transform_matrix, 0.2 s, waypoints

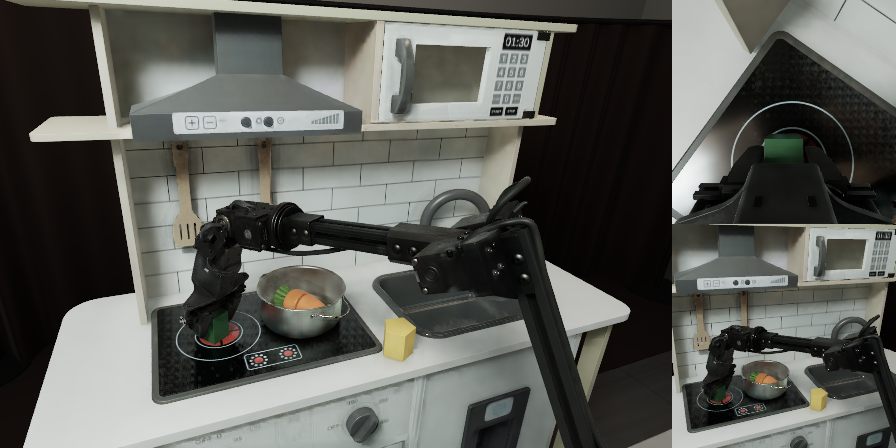R 387 232 28, 28 19 -94, 54 -84 0, 30. Camera -102 289 356, 84 -39 -38, -41 -91 3
matrix: 0.792 0.541 0.283 0.387 0.508 -0.841 0.185 0.232 0.338 -0.003 -0.941 0.028; gripper: 0.030

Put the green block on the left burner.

matrix: 0.792 0.535 0.294 0.387 0.500 -0.845 0.191 0.228 0.351 -0.004 -0.936 0.041; gripper: 0.043
